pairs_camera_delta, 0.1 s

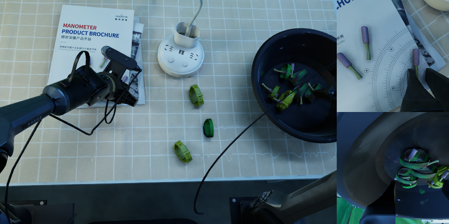R 428 -78 862, -38 -4 93, -65 72 -23, 78. L -131 -62 849, 12 -4 99, 85 51 -8, 23. Camera 851, 9 -31 -95

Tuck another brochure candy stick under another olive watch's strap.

R: position x=-54 y=+15 z=-39 rotation rx=+1.2 ry=-0.8 rz=-5.1 grip=+1 | L: position x=-3 y=+1 z=+3 rotation rx=-0.3 ry=-0.3 rz=-0.2 grip=+1
